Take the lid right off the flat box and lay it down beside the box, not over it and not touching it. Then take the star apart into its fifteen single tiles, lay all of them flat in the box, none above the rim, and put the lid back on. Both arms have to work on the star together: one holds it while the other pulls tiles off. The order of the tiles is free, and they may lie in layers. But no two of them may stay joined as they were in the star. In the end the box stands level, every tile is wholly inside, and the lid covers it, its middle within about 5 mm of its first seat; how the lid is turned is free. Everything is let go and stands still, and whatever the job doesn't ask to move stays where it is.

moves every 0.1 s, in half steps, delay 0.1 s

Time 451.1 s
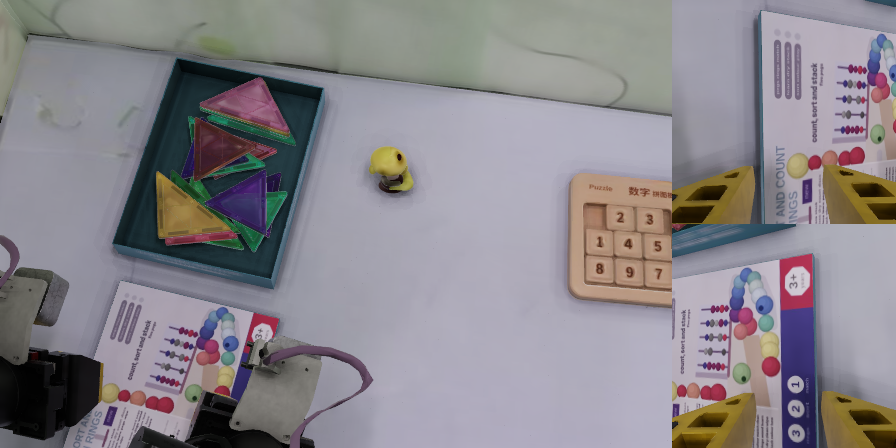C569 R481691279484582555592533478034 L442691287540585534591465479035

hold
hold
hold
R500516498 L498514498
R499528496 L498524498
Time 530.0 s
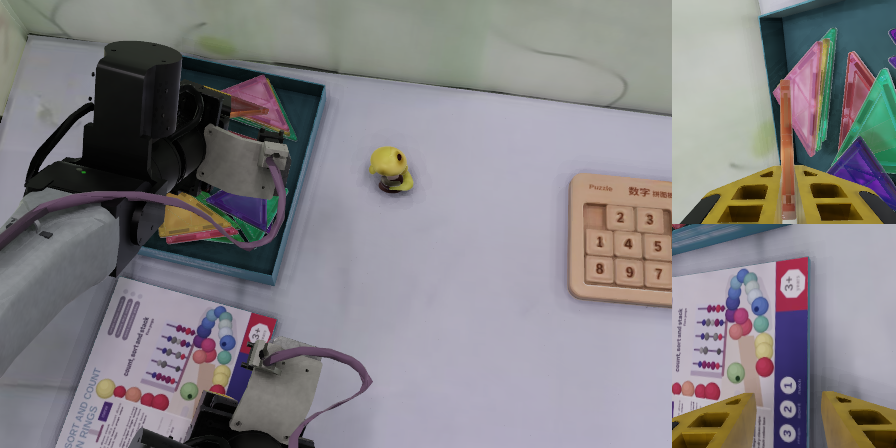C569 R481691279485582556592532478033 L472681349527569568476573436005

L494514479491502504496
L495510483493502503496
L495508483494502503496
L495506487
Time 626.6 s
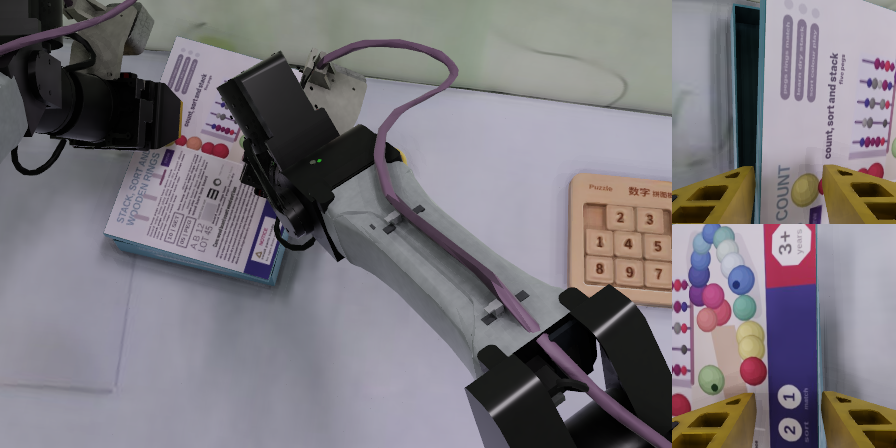C569 R491688338485585550592531476033 L456685346540586532592465480034

R465492531521492514500 L530530496500506490500
R465492529521492514500 L530532496500508490500
R467492529521494512500 L526528497498506490500
R469490530521494512500 L524524499498506492500
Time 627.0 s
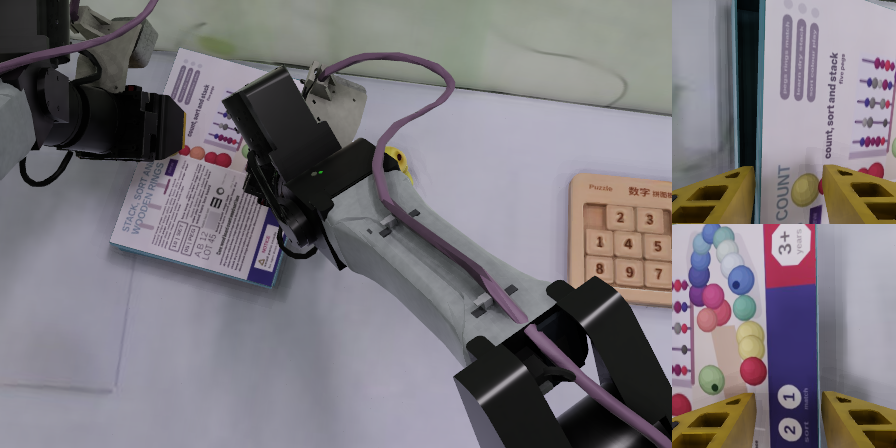C569 R491692338484585550592531476033 L456689347539586533592466480034

R475492527518496509500 L520522498498506492500
R478496523516496507500 L515520495499504494500
R483498520513498504500 L511518496499504494500
R489498516511500502500 L506512499499502496500
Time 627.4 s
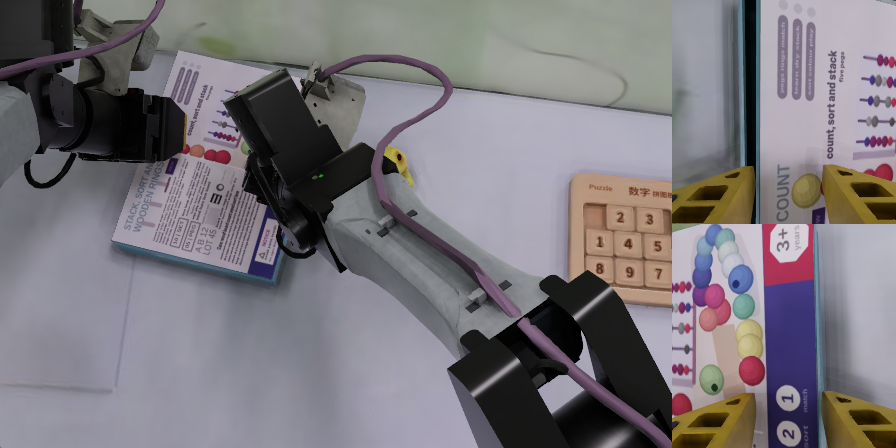C569 R490693339483584552592533477033 L456692347538586534592467480034

R493498516510500500500 L503508506
R493496516510502498500 L500506508502502498500
R497494515509502496500 L496504511
R497494515509502496500 L496502511
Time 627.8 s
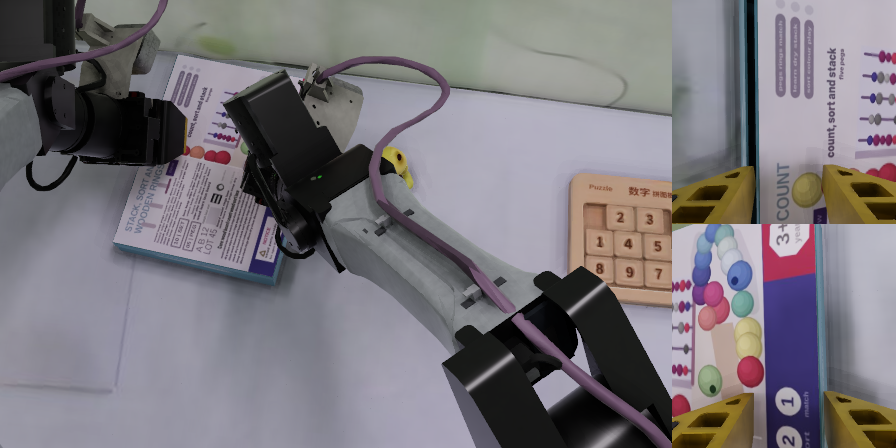C569 R490694339482584552592533477033 L456693347538586533592467481034

R497494515509502496500 L498500511
R497494515509502496500 L500498510
R497494515509502496500 L500498510
R497494515509502496500 L500496510
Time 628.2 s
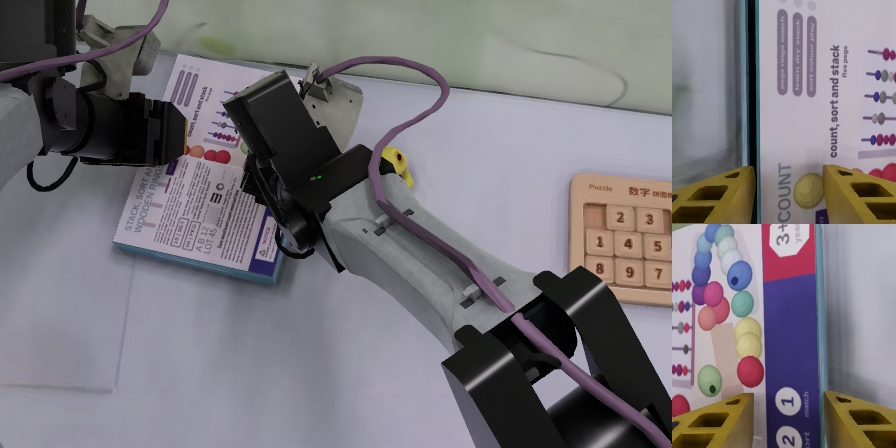C569 R490694340483584552592533477034 L456693347538586533592467481034

R496494513507502497500 L502498510
R496494511506500499500 L502496510
R496494509 L502496508
R495492505 L501496504
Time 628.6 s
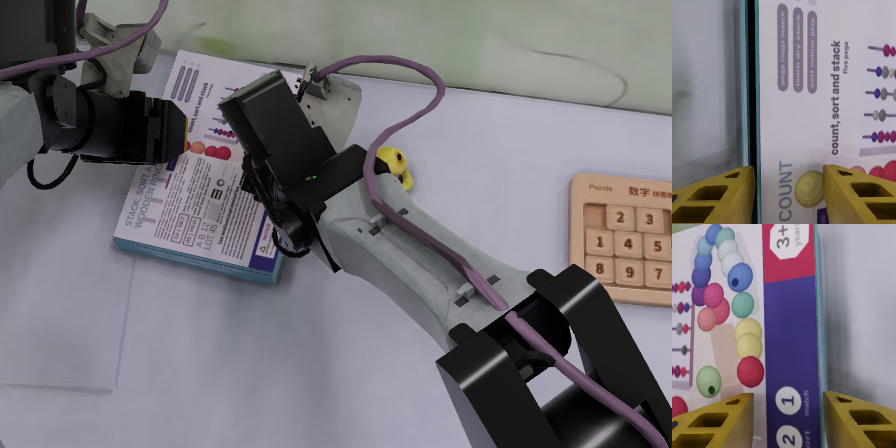C569 R490694341485583554592532477034 L456693348539586533592466480034

R496494503 L501496504
R496492503 L500496502
R496492503 L500496502
R496494503 L500496502
